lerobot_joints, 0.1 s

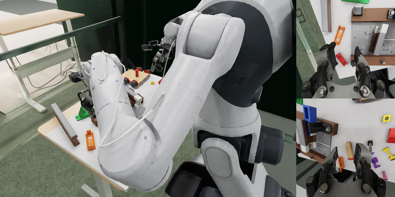R joints 2 -27 -18 -113 34 38 25, 403 -186 166, 30 32 -90, -3 -94 -34, 38. L joints 81 -29 -76 -125 32 22 -65, 391 286 216, 48 -12 -87, -26 -97 0, 39. Camera -114 660 698, 44 -67 -60, -83 -55 0
{"right_j1.pos": 2.4, "right_j2.pos": -26.9, "right_j3.pos": -18.4, "right_j4.pos": -113.2, "right_j5.pos": 34.3, "right_j6.pos": 37.8, "right_j7.pos": 24.9, "right_grip.pos": 32, "left_j1.pos": 80.7, "left_j2.pos": -28.7, "left_j3.pos": -75.7, "left_j4.pos": -125.4, "left_j5.pos": 31.9, "left_j6.pos": 21.5, "left_j7.pos": -65.3, "left_grip.pos": 32}

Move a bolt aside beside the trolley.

{"right_j1.pos": 3.4, "right_j2.pos": -19.9, "right_j3.pos": -21.0, "right_j4.pos": -119.3, "right_j5.pos": 28.7, "right_j6.pos": 38.1, "right_j7.pos": 24.6, "right_grip.pos": 31, "left_j1.pos": 80.7, "left_j2.pos": -28.7, "left_j3.pos": -75.7, "left_j4.pos": -125.4, "left_j5.pos": 31.9, "left_j6.pos": 21.5, "left_j7.pos": -65.3, "left_grip.pos": 33}
